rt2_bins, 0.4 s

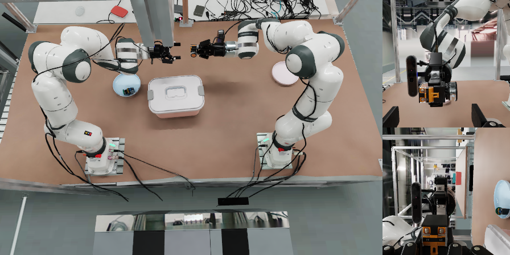R 482 -41 301, 2 100 1, -1 1 -100, 29. L 477 32 301, -1 -100 0, -100 1 0, 89. Camera -319 6 1259, 33 -1 -94, -4 -100 0

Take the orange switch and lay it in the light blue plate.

0 128 128 128 128 128 128 255 128 128 128 128 128 128 0
